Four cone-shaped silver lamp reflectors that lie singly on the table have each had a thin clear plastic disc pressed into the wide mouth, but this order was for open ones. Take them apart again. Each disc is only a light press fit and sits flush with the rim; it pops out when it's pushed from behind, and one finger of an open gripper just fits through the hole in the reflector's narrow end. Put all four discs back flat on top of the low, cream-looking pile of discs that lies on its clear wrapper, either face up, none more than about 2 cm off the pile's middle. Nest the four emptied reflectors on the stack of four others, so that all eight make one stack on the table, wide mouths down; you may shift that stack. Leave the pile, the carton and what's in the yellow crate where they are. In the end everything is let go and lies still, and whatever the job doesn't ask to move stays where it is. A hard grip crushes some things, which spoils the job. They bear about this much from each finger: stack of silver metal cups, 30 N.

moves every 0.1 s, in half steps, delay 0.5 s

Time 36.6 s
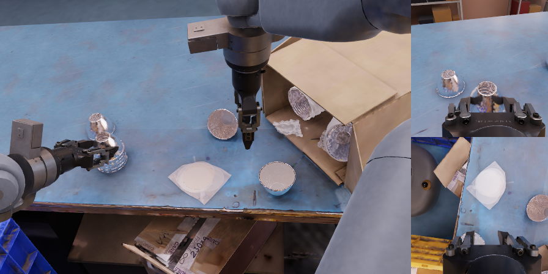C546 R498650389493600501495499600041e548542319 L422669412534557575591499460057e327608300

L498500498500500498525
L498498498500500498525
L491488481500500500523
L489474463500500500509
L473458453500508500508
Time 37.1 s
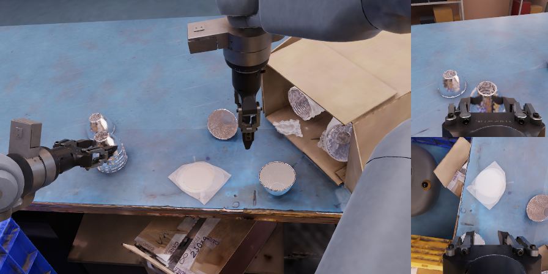C546 R498650389493600501495499600041e548542319 L422668412534556575592499460057e327607300

L460446447502518498506
L446464488502528500505
L451488525500536500500
L439512569500530502500
L439526592502526502500
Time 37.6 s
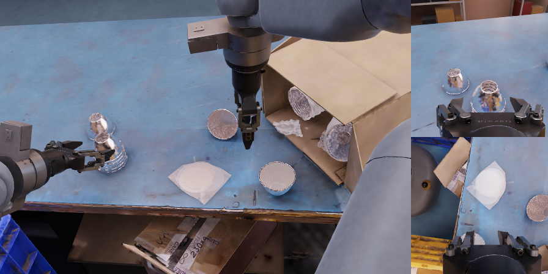C546 R498650389493600501495499600041e548542319 L418664406535557574591499458085e323602296

L453536596500524500500
L453542596498520502500
L461532580500514502500e540544555
L465524566500508500500e537536543
L477512536
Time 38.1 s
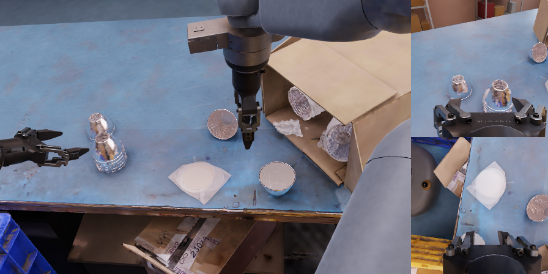C546 R498650389493600501495499600041e548542319 L408661411555556562576499435089e318593292

L486504514
hold
hold
hold
L514512512
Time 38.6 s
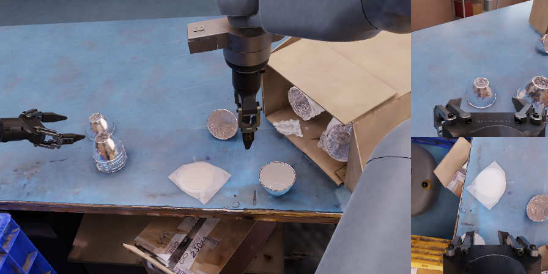C546 R498650389493600501495499600041e548542319 L401668429564556552564499423089e326602304

L528524522
L541534530
L539540535
L529532530500500500493
L517524522500500500493
L504512514500498502486
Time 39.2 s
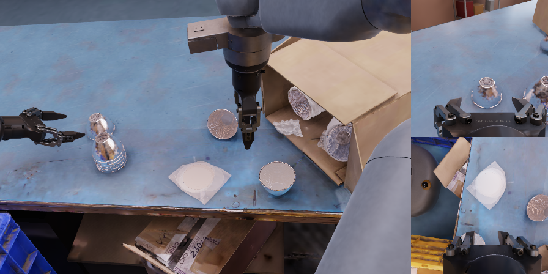C546 R498650389493600501495499600041e548542319 L404671432564556552564499423089e329604307

L503506504500500502486
L502502502500500500486
L502500500500500500486
L502500500500500500486
L502500500500500500486
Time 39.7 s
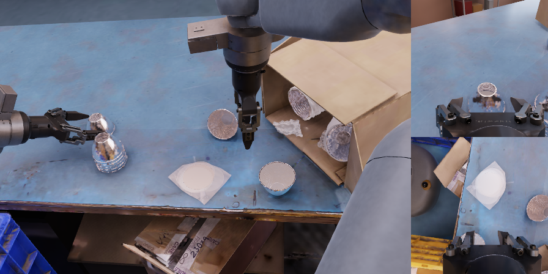C546 R498650389493600501495499600041e548542319 L410677438564556552564499423083e336609314

L500502500500500500486
L500502500500500500486
L500502500498500500487
L500500500500500500493
L500500500500500500493
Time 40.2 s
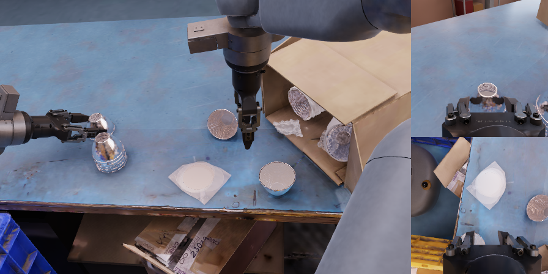C546 R498650389493600501495499600041e548542319 L411678438564556553564499423059e337609314

L502502498500500500493
hold
hold
hold
hold
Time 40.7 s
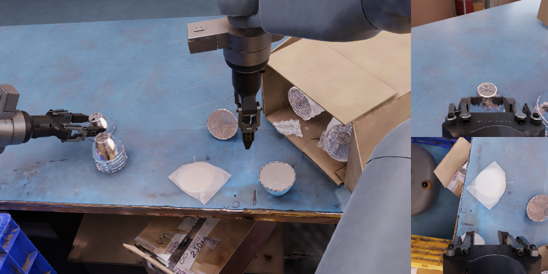C546 R498650389493600501495499600041e548542319 L411678439564556553564499423056e337609314

L502478498
L504454497
L538428484502494500490
L572416469502490500490
L613424441502492500490
Re492488501 L622432436502490502490
Re490486501 L627440427502490502490
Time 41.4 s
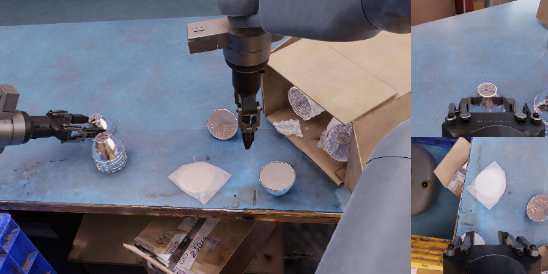C546 R498650389493600501495499600041e548542319 L411676437564557552564499423056e336608314

R502498502 L627440429504488499490
R483502507 L626460421502486500490
R463504511 L623472417502484500490
R428508521 L615506413502482502490e570558522
R409512529 L604530412502480502490e578558519
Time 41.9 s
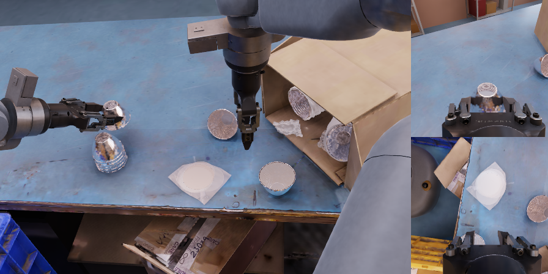C546 R498650389493600501495499600041e546541320 L432659426553558561575501434056e336611311

R400514533 L589560414500480502490
R404514534 L577570420498480502490
R439526523 L550562440498486502490e557534504
R473536510 L536544458500490500490e534508513
R497526505 L510518488502494502490
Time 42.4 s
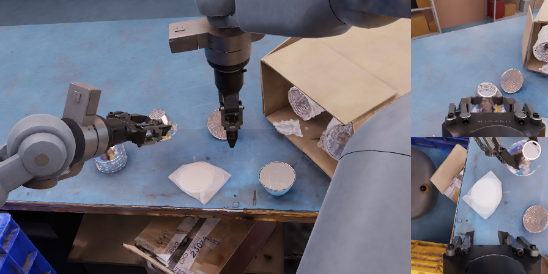C546 R485651393493600501494499600041e539543324 L459657407539558572586504450056e350624314

R498508502 L510504497
L497496507
L499496504
L499496504
L499496504
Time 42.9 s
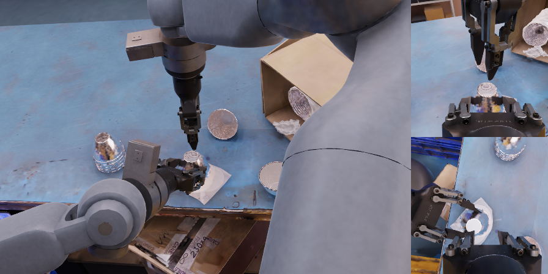C546 R471656397493600501495499600041e528548331 L471670393530559575592505460056e363634314

L501496504
L500498502
hold
hold
hold
R498518498
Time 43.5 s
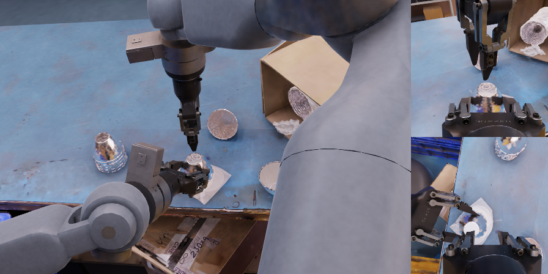C546 R471657397493600501495499600041e527549331 L472670393530559575591505460056e364634315

R495536497
R497554492
R497560494
R497554496
R497544496
R500534498
R500530498
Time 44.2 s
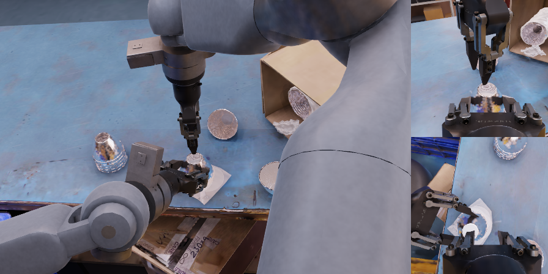C546 R471662398493600501495498600041e526551332 L472670393530558576592505460056e364634315

R500518498
R500508498
hold
hold
hold
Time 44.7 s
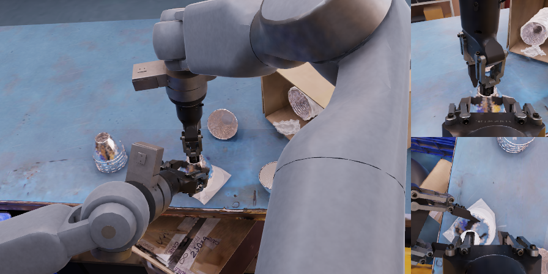C546 R470672397493600501495499600041e525557334 L472670393530558576592505460056e364634315

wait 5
R502476498
R504452499
R507412503 Le497482519
R508390503 Le496476525
R509418517513524518505 L481490509
R512460527521546535505 L467482511
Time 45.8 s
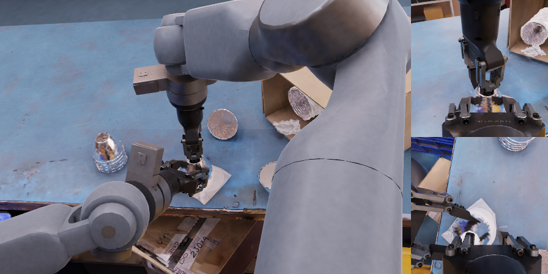C546 R470673397493600500494499600041e526556333 L472670393530558576592505460056e364634315

R522496515520552540510 L441464525
R508506511520550542508 L425454529499500496490e426440503
R505510509518552540512e593550444 L408450538e415428496
R510512515518556540508e575546447 L406448538501498496490
R513510520515564532513 L404458536
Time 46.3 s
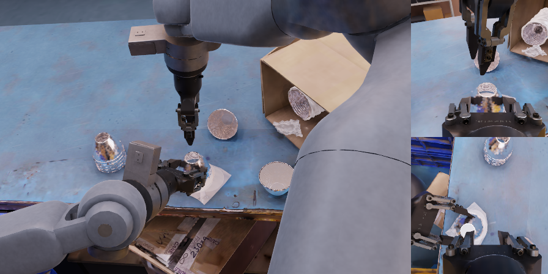C546 R471654400485598509507492599043e534549328 L470669394530559575591505460056e360630317

R517516518506570527509 L402464536
R509510517495572521514 L402476536499500496490
R515510522486576514509e472510528 L401482539
R512506527479572505513e441480553 L410506535
R518504530473568498509 L424520531502496498490
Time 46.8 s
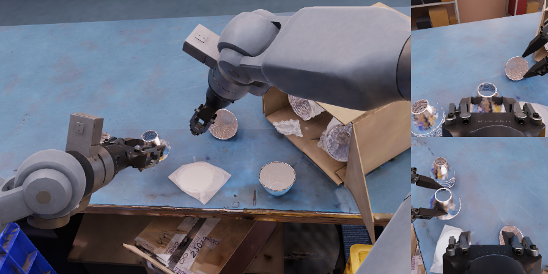C546 R477655410466582546567487573060e559562316 L446658403531558575592503460056e341616312

R519498534473566498512 L458542516
R519500534473562498508 L480556505
R516502528482548499507e431500540 L499552496
R515500522488536498500 L496540499
R514500512494518499500 L498520500
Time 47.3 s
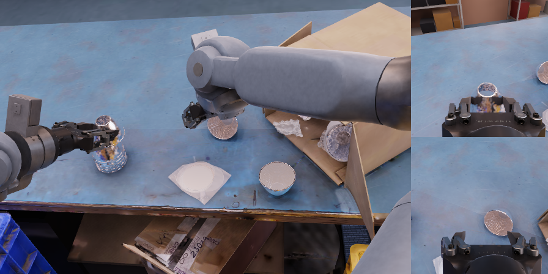C546 R480658415489586550598501520077e556570319 L425655411533557575591502459056e328605304

R505496509 L498510498
R505498503
hold
hold
hold
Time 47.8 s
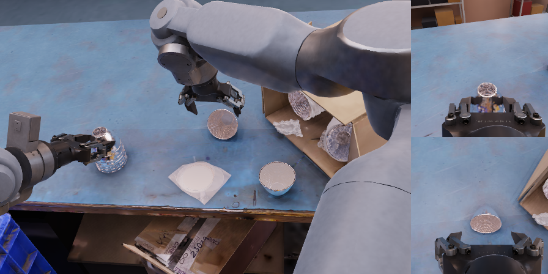C546 R483659420509594533597499477088e539570330 L421665413532557576592502460056e327606302

hold
hold
hold
hold
R503520506 L500498500500500498527
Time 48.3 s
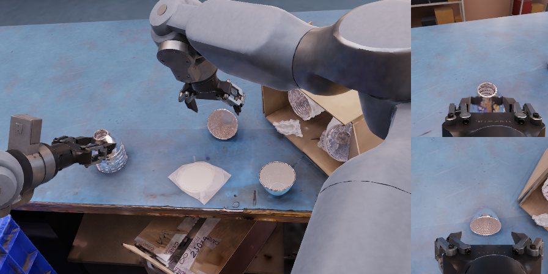C546 R483659421509594533597499476089e538570330 L421666412532557576592501460056e327606302

R504542514 L500498500500500500527
R506562515 L493486483500500500524
R506568515 L487472464500500500509
R506554513498502498493e481538507 L500454443492502485507
R503540510498502498493e482530505 L518440429482502470505
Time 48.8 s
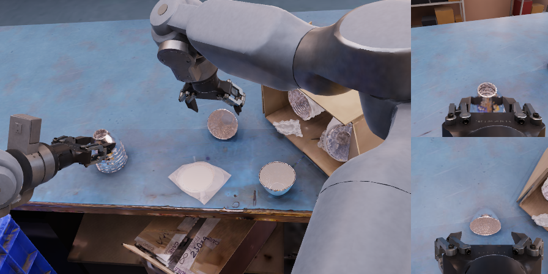C546 R484659422509594533597500476089e538571330 L421666412532557576592501460058e326605302

R499520506500502500486 L545446451473500453500
R501508504500500500486 L573462473467502440500
R498504500500500500486 L569474488463500439500
R498504498500500500486 L562476495463498439500
R496504499500498500488 L566476492463500439500e514538502
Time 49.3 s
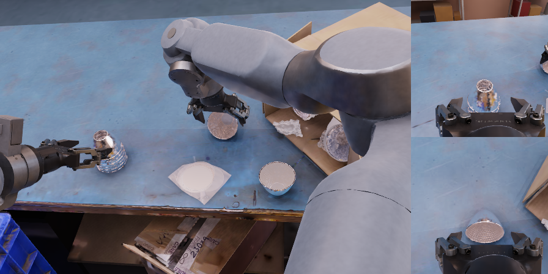C546 R485673426509594532597499475084e535578331 L420658402537559571592488462087e322600297

R496504499500498500493 L563480491461500439500e521548503
R497504496500500500493 L560480493463498443500
R497502496500500500493 L554484496466498448500
R500502498 L542488496474498459500
R500502498 L530494498481498468500
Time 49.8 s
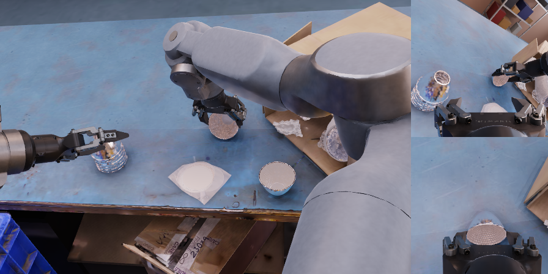C546 R486674427509594533597500475071e534579332 L441649395571549551566429475088e322601295

L514496498491500483500
hold
hold
hold
hold
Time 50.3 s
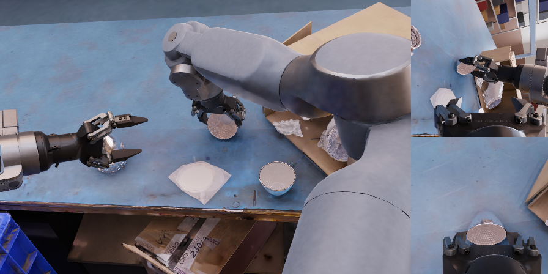C546 R485674427509594533597500475071e534579332 L455644393587526541529404499088e326610297

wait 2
R497478496500496500490
R497454494502494502490
R486434488519474507490
R472428476532456512490
R463446453534446513490
R452458446537440515490e595470432
R458464446537440515490e585474429
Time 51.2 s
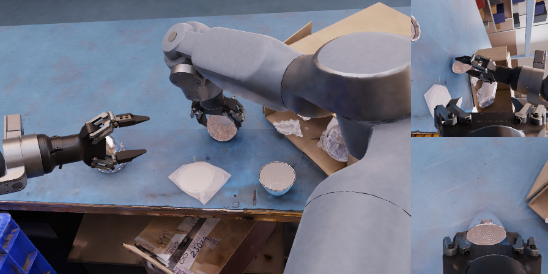C546 R485673425508594532597500477071e537578330 L455644393588525541527404500088e327612297

R462462447537442515490
R464462449535442515490
R466464450535442515490
R472468458535448515490
R476470461532454513490
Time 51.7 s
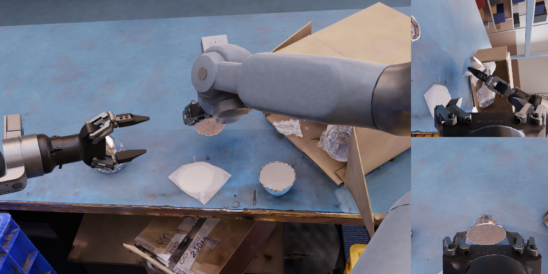C546 R477660416478581555597511522071e558572317 L455644393588525541527404500088e327612297

R482476472525464508490
R490478485519472507490
R496484499511486504490
R508494511
R503492510
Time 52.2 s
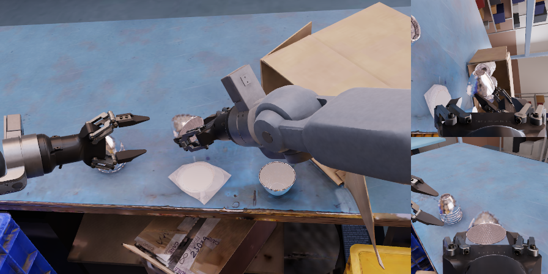C546 R468652401438556554569508572071e572572302 L455644393588525541527404500088e327612297

R503490510
R501490510
R501490510
R501492506
R501492506
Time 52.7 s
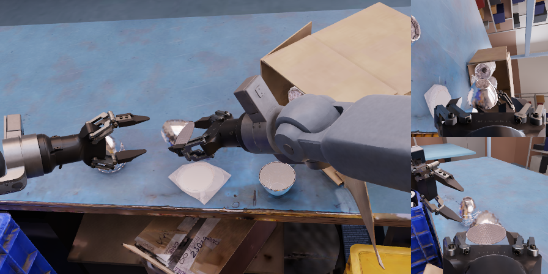C546 R465650396427548548556503583071e573573300 L455644393588525541527404500088e327612297

R501494504
R500496502
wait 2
L517506508
L533512517
L546516522502500502500
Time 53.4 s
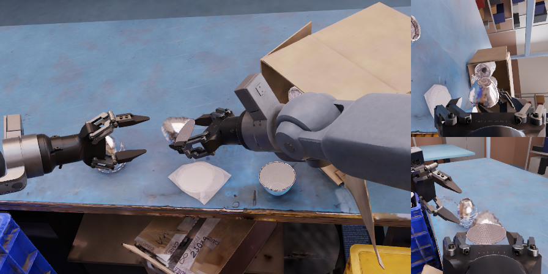C546 R466649397427548549556502583071e573573300 L455644393588525541527404500088e328612297

L546520524
L539514519500502500493
L528510514500500500493
L514506510500500502486
L510504501500500500486
L503500504500500500486
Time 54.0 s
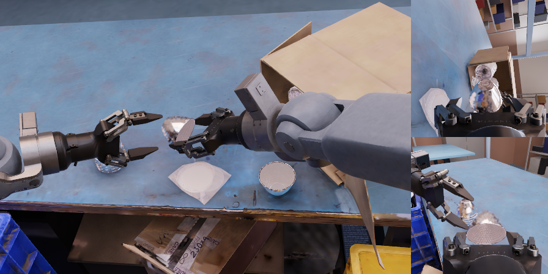C546 R466649397427548549556502582071e573573300 L462646396588525541528404499088e332616300

L504502499500500500486
L502502500500500500486
L504500497500500500486
L504500497500500500486
L504500497500502500487
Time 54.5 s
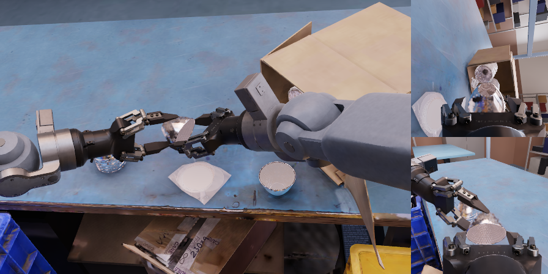C546 R466649397427547549556502583071e573573300 L467648399588525541528404498072e336619304

L502502498500502500490
L502502498500500500493
L502502498500500500493
hold
hold
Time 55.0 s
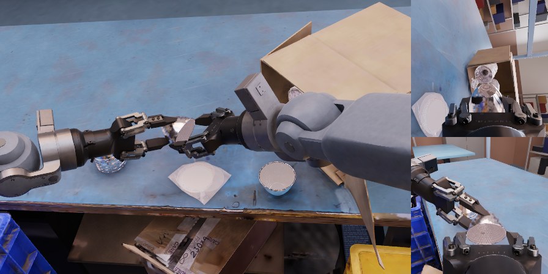C546 R466649397427548549556502582071e574573300 L467648399588525541528404498053e337619304

hold
R500498500500500500520
R502498500500500500520
R518488487500500500515
R537480474500500500505 L497496505
R572462467 L497496505
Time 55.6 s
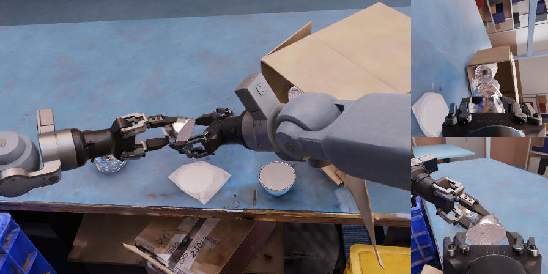C546 R466649397427548549557502582071e574573300 L467648399588524541528404498053e337619304

R594452462 L499496504
R578466483497492482493 L500504502508500513490e495486509
R546488495491482467493 L504512497514500524490e496484513
R512494512490476461487 L511514490521500533490
R501510518491476455490 L512520486526500541490
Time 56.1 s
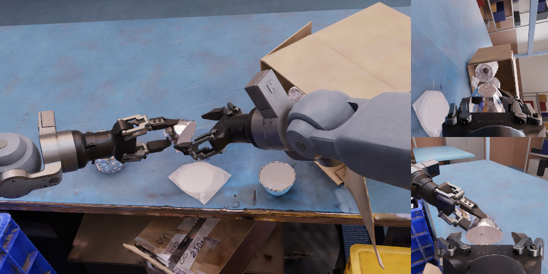C546 R473644393426547548556502583089e577570295 L467649398588525541528404498053e337619305

R484520518489474453486 L518522483529502548490
R481522519489472453489 L522524483532502554490
R479524521489474453486 L523524480534504554490
R479526521489474453489 L521526481534504556490e545520534
R477526522489474455486 L520528483534502556490e558528534
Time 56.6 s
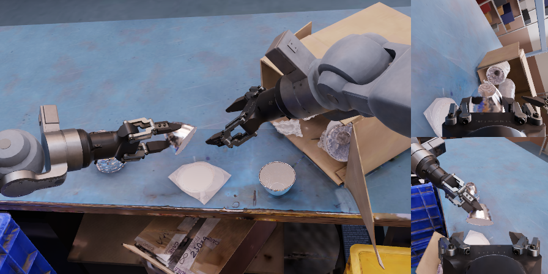C546 R484640391434566535544496590079e577561293 L467653399581537546547413488053e337617307

R479526523489476455489 L523528478532502554490
R483526523492478457486 L517528481529502548490
R483526521492480461490e370482553 L516522486526502543490
R490532516496488472492 L511522490522500537490
R496536515500492484500 L511520492517500532490e551520515
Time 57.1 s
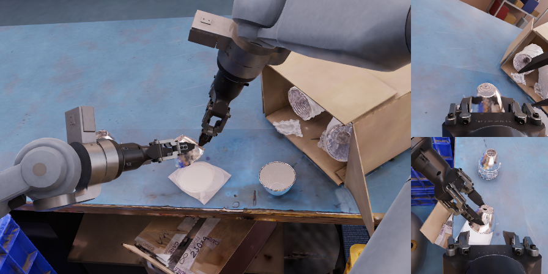C546 R477647394462592512515493599058e555548316 L469662397555557561583456466053e345619315

R507528507499498492500 L502512498509500517490e525514504
R504514501 L502508498
R504502501 L496504503
R504502499
R504502499
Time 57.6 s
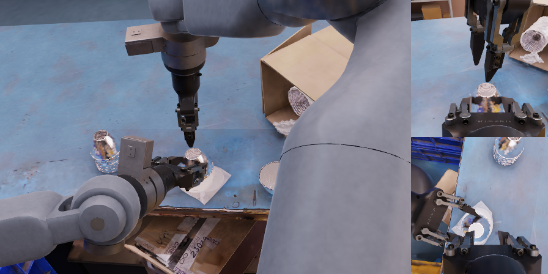C546 R471654397491600502496498600041e527543330 L472667394532557576592502460053e359624323

hold
hold
hold
hold
R500518502
R499536504
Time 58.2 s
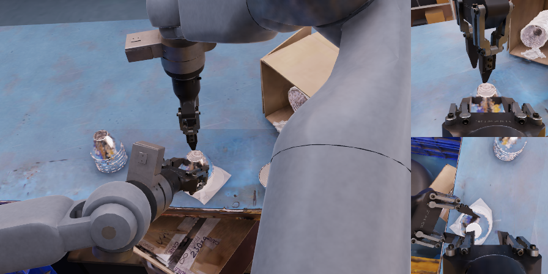C546 R471656398493600501495499600040e524545331 L472669394529557577592506460053e362625323

R498552502
R496556501
R496550501
R496542501e501540508
R498532502e505534505
R496526499
R498514500
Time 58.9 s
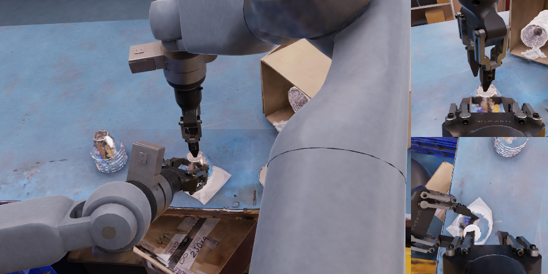C546 R471664398494600501495499600040e523549333 L472669394529557577592506460053e362625323

R498504500
hold
hold
R500476502
R502452502
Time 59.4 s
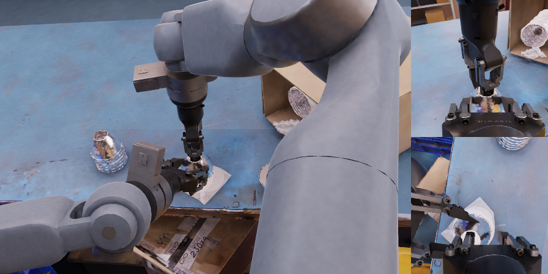C546 R471673398494600501495499600040e523556334 L472669394529557577592506460053e362625323

R507412503
R507390503
R544414485505488495504 L483490507
R582450464510474488500 L468480513
R589490447515452478514e568450454 L441462523502500498490
R569506444522434471512e552454456 L427452527501502496490
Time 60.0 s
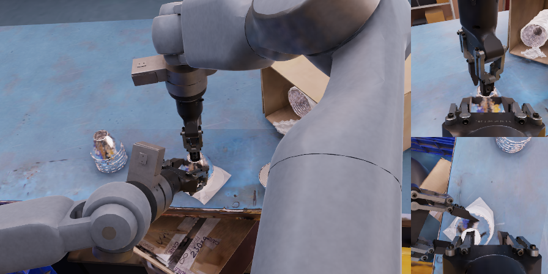C546 R471665398494600500495499600040e526551332 L472669394529557577592506460053e361625323

R551516436522430471518 L410446535501500496490
R553518436522430469513 L410446535
R556518437522430469519 L406454536501500496490
R556518437520430469513 L406460536
R554518440520434471517 L402472536501500496490
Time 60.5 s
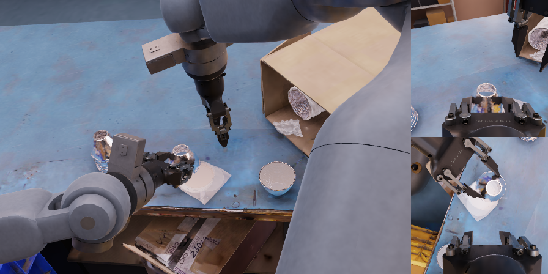C546 R489653392507599515462489592053e536536323 L460663398530557577592506460053e352619320

R550518440518438471511 L404478536501500496490
R541516450513454478512 L412502533502498498490
R530512459508468485507e512490484 L424516531502498498490
R515506480505484493500e513500490 L458542514
R504504489 L482556505e502522488
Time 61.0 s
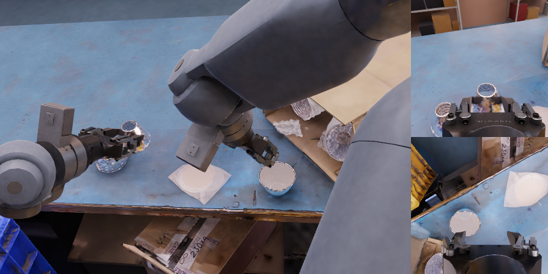C546 R504656381515587546412490547078e542525313 L436653407533555577591502459053e333606311

L503556493e507528493
L498540498
L496516503
L500508500
L502504498
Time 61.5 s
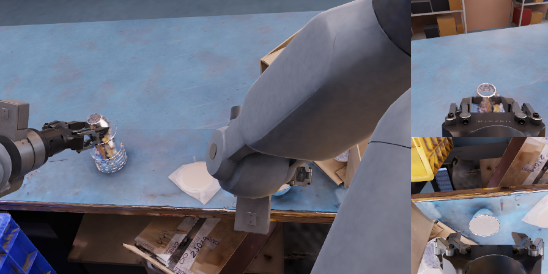C546 R511659374512582556402499522089e544521309 L421657413533554578592502460052e325599303

L502504498
L502504498
hold
hold
hold
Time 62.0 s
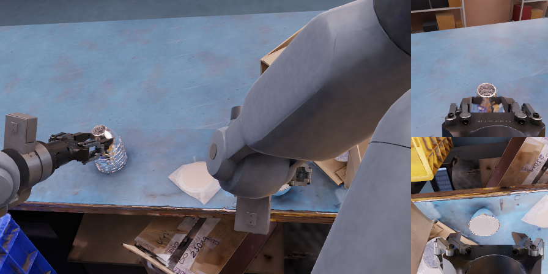C546 R511658374512582557402499522089e544521309 L421663413533554577592501460052e326603302

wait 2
R504518512 L500500500500500498530
R507534523 L500498498500500498530
R513548531 L491486481500500500526
R511552535 L485474466500500500510
R510544529500502498493 L500456441496498484508
R507532523500502498493 L517446425491496469506
R502516514500500500486 L554460438486494447505
